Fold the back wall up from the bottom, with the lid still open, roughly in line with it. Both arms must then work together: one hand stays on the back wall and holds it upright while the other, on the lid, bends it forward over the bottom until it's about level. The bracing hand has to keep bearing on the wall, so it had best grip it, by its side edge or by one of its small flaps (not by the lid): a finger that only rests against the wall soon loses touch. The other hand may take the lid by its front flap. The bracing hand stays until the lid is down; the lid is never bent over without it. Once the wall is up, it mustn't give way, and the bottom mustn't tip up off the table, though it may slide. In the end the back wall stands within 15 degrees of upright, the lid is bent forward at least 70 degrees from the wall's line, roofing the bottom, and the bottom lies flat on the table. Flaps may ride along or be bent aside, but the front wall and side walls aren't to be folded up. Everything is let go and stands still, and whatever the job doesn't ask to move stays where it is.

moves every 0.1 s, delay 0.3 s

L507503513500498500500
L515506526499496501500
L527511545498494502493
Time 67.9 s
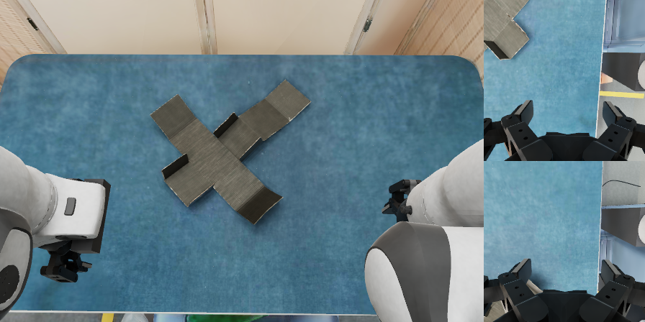C568 R560647272499600498496498400085e559560155 L437646273500600499499499400085e434561156

L532513555498493502493
L533513559498492501491
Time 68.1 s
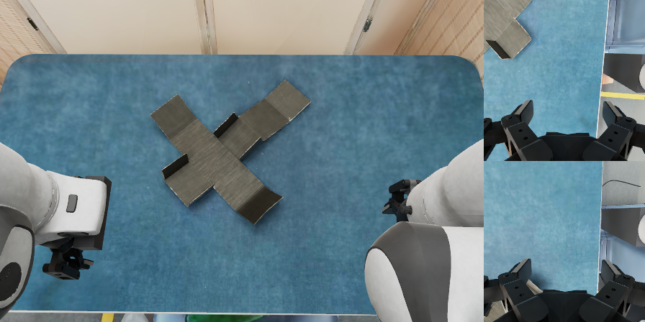C568 R560647272499600498496498400085e559560155 L439647277500600499502499400085e434558161

L531514557498491501500
L531514556498491502494
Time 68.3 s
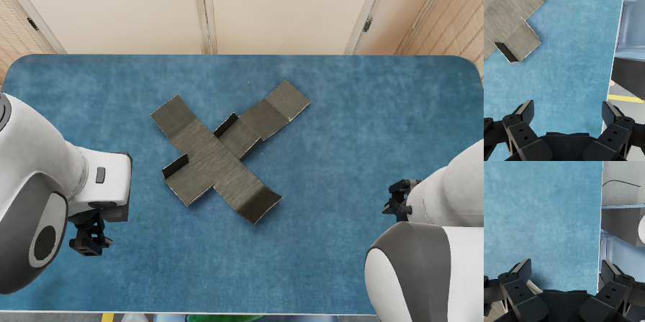C568 R560647272499600498496498400085e559560155 L446650288498600498507498400078e436555174

L531515556498491503500
L531516556498490503494
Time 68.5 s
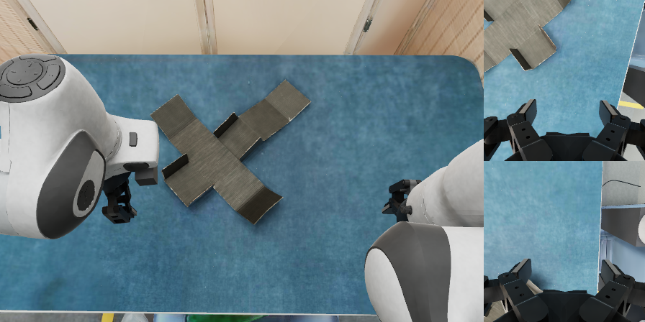C568 R560647272499600498496498400085e559560155 L452654300498600496514496401074e437553189

L530516557498490502500
L531518555498490503494
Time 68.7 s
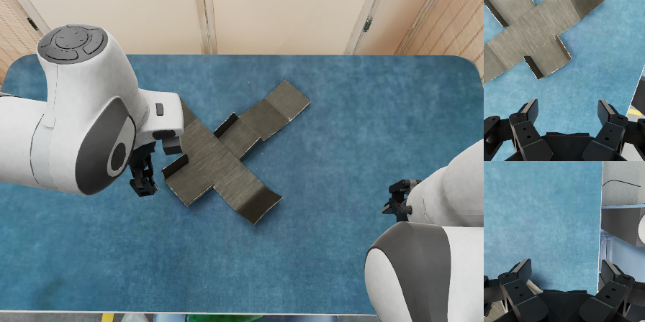C568 R560647272499600498496498400085e559560155 L461658315497600495523495403070e438554207

L531518555497490503500
L531521554497489503494
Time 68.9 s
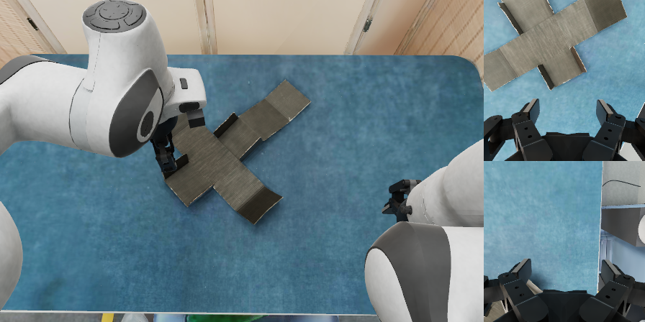C568 R560647272499600498496498400085e559560155 L466661323496600494528495404067e439557217

L529523555497488503500
L527528553497486504493
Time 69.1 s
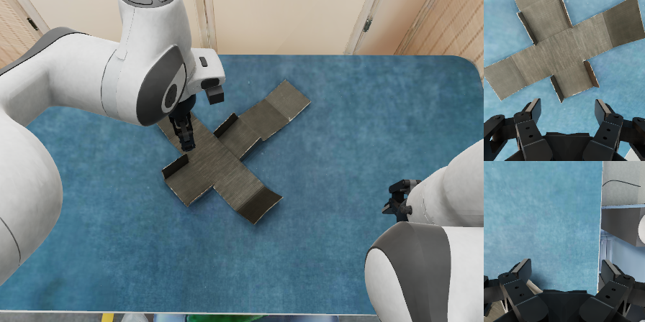C568 R560647272499600498496498400085e559560155 L472665334495600492536494407064e441563231

L528531551497485504500
L522532539497487503494
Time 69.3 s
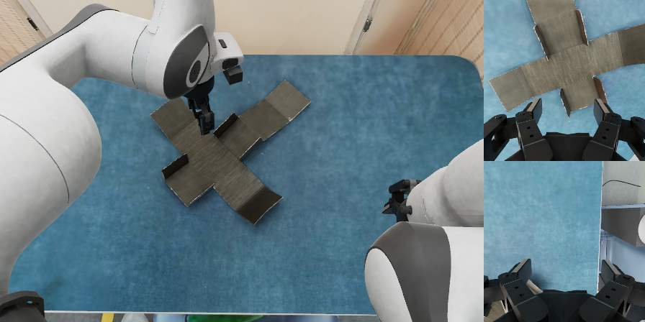C568 R560647272499600498496498400085e559560155 L478670345494599490544493411060e445572243

L515531529497488503500
L506523515498491502494
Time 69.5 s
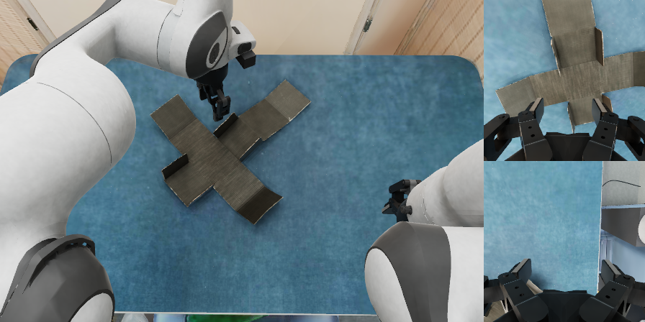C568 R560647272499600498496498400085e559560155 L485677356493599487554493416057e449584254

L504518508499494502500
L501511500500497501494
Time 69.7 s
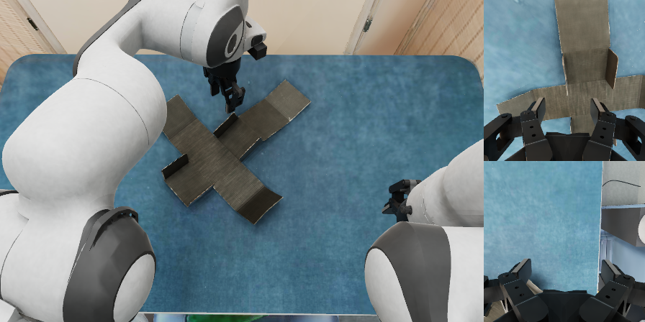C568 R560647272499600498496498400085e559560155 L488684361492598484562492422053e452595261

L500507499
L499503500
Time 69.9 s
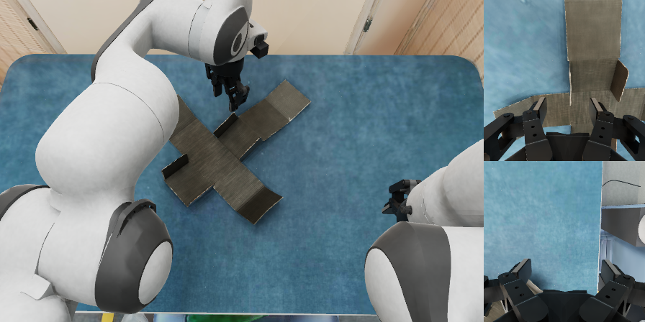C568 R560647272499600498496498400085e559560155 L489688363492598483565493425050e454601263

hold
hold
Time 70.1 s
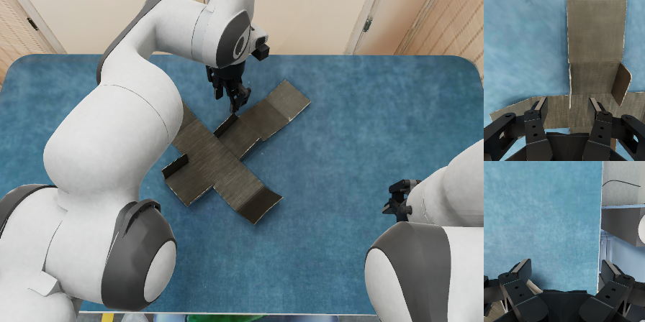C568 R560647272499600498496498400085e559560155 L489690363491598483566493425046e454601263

hold
hold
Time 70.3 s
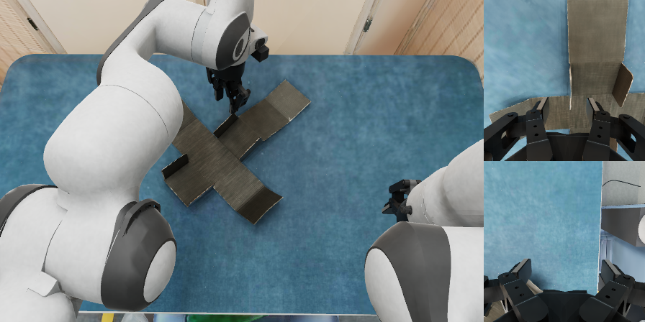C568 R560647272499600498496498400085e559560155 L489690363491598483566493425046e454601263

hold
L500512497
L499523494
L498536492500499500500
L498538492
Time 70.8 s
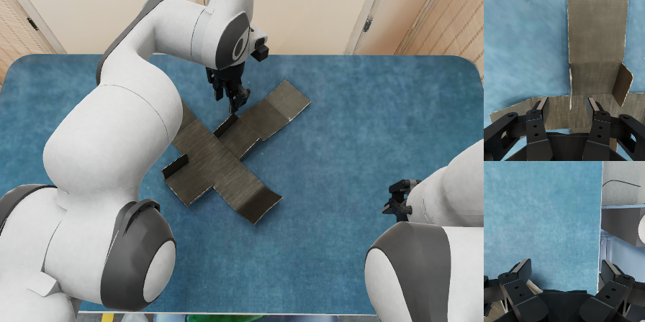C568 R560647272499600498496498400085e559560155 L488692362491598483566493425046e454601263

L498532494500499500494
L499526496500500500494
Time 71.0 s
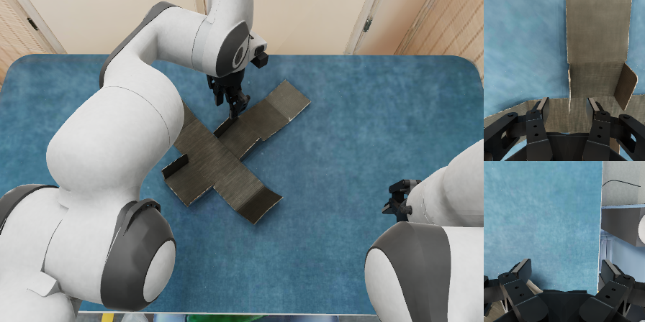C568 R560647272499600498496498400085e559560155 L488698361491598483566493425046e454602263

L499515498500500500482
L500510499501500500486
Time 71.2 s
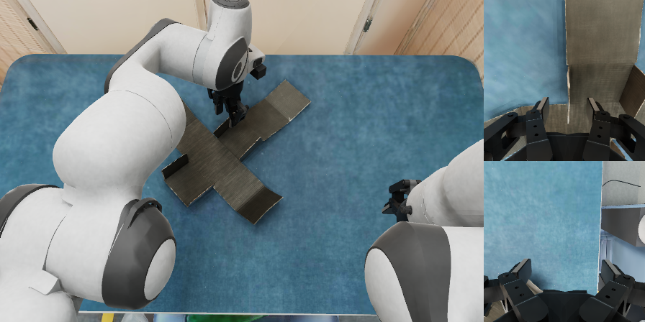C568 R560647272499600498496498400085e559560155 L488706359492598483567493426045e454602264

L500505500501500500462
L500503500500500500472
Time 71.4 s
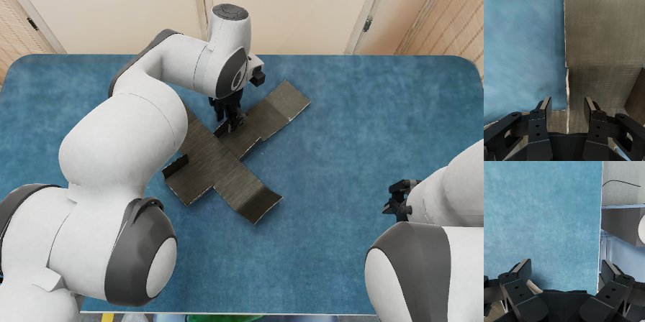C568 R560647272499600498496498400085e559560155 L487710359492598482567492426038e454603264

L499500500500500500473
L500499501500500500482
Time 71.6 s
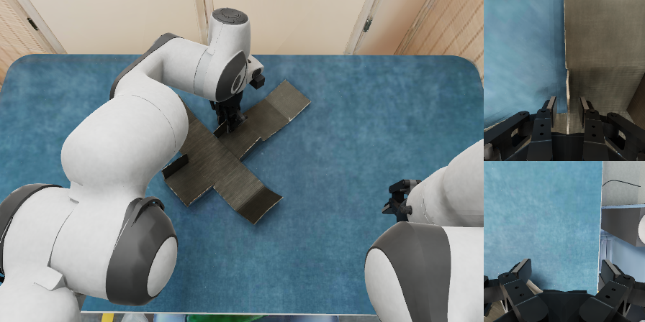C568 R560647272499600498496498400085e559560155 L487711359492598483567493426027e454604264

L500500500500500500492
hold
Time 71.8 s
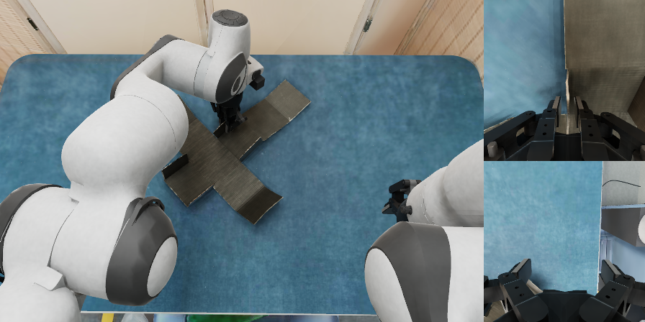C568 R560647272499600498496498400085e559560155 L487711359492598483567493426008e454604264

hold
L500499500499501496500
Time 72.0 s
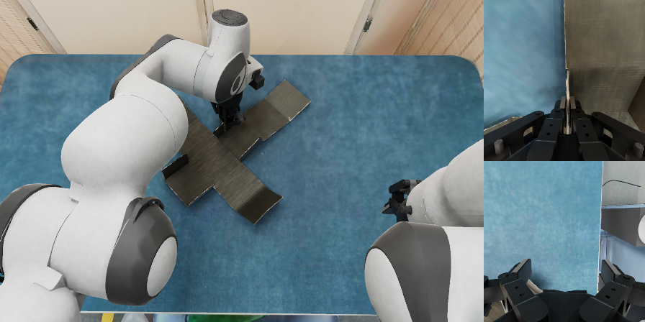C568 R560647272499600498496498400085e559560155 L487711359492598483567493426003e454604264

L499499500497502491497
L496498501495504484497
L494497501495505481497
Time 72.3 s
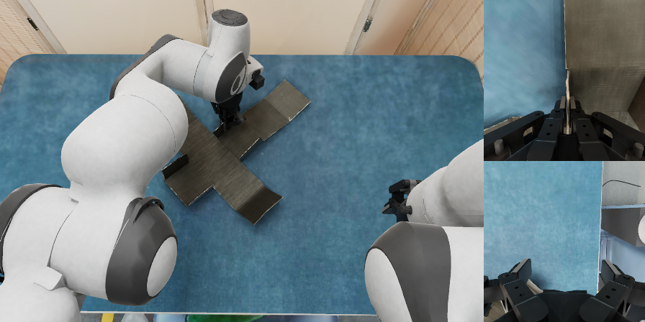C568 R560647272499600498496498400085e559560155 L487711358495598482565489425003e453604265

R496499507500501500494 L495498500496506480497
R491497513500503500494 L498498499498506480497
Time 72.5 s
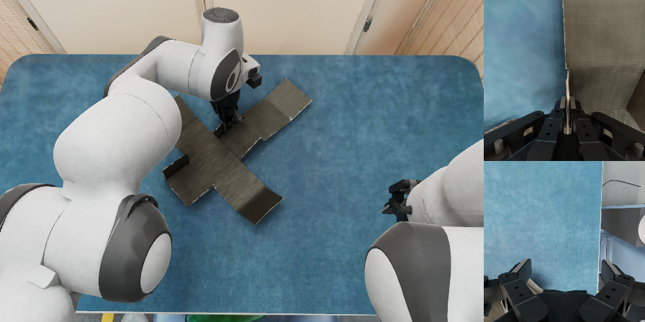C568 R560647272499600498496498400085e559560155 L487710359503598479562482424003e449604265

R481495527499505501493 L499498499499507480497
R476494536498506501500 L497497500500507480497
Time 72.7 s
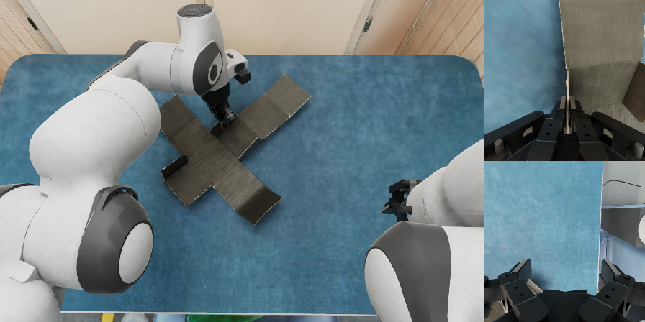C568 R560647272499600498495498400083e559560156 L485710359516596476556471422003e444604266

R470493547498508502495 L496498499502507481497
R466492552498510502500 L497498498503507481497
